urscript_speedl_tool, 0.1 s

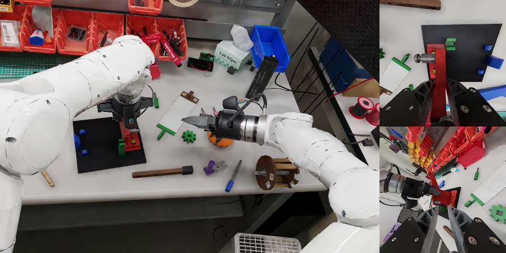R 125 708 544, -90 34 28, 44 78 45, 18. L -52 765 581, -6 97 22, -96 0 -28, 12. Camera 858, 15 79 60, 98 -18 0

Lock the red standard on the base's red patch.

speedl(in_tool([0.000, 0.000, 0.000, 0.00, 0.00, 0.00]), a=5) # right
rq_move(199) # right
speedl(in_tool([0.005, 0.000, -0.001, 0.00, 0.00, 0.00]), a=5) # left
rq_move(255) # left
